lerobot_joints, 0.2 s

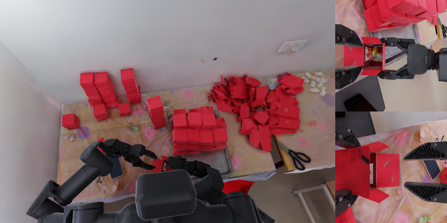R joints 10 -29 40 -144 42 67 66, 248 -21 85, 14 54 -83, 97 -25 0, 74. L joints -13 51 -33 -133 2 35 -72, 270 56 158, -18 -67 -72, -97 26 0, 40. Camera 32 -22 1245, 43 0 -90, -4 -100 -2
{"right_j1.pos": 10.1, "right_j2.pos": -28.8, "right_j3.pos": 39.8, "right_j4.pos": -144.1, "right_j5.pos": 41.6, "right_j6.pos": 67.5, "right_j7.pos": 65.8, "right_grip.pos": 69, "left_j1.pos": -12.5, "left_j2.pos": 51.3, "left_j3.pos": -32.8, "left_j4.pos": -133.3, "left_j5.pos": 2.2, "left_j6.pos": 34.8, "left_j7.pos": -71.9, "left_grip.pos": 37}

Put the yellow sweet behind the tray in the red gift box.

{"right_j1.pos": 10.1, "right_j2.pos": -28.8, "right_j3.pos": 39.8, "right_j4.pos": -144.1, "right_j5.pos": 41.6, "right_j6.pos": 67.5, "right_j7.pos": 65.8, "right_grip.pos": 31, "left_j1.pos": -12.6, "left_j2.pos": 51.5, "left_j3.pos": -34.4, "left_j4.pos": -138.8, "left_j5.pos": -1.4, "left_j6.pos": 41.4, "left_j7.pos": -69.7, "left_grip.pos": 75}
